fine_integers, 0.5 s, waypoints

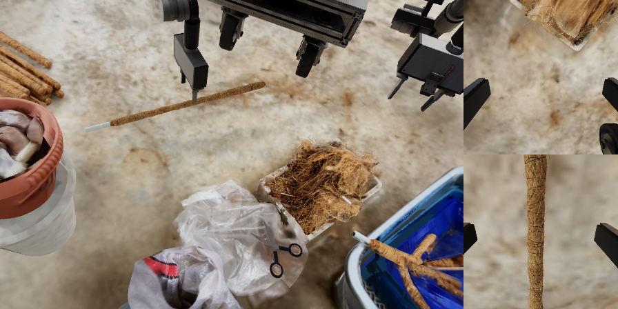R 468 -185 85, 0 1 -100, 70 71 0, 82. L 470 410 330, 0 0 -100, -2 -100 0, 82. Camera 1187 74 878, -56 -5 -83, -31 94 16
46835,-18547,8514,-11861,-29017,-74,8163,46978,40972,32962,31406,-317,-13,8171

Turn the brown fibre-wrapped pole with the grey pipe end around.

46903,-18622,9264,-11900,-29029,-84,8158,46990,40969,32953,31414,-321,-24,8171
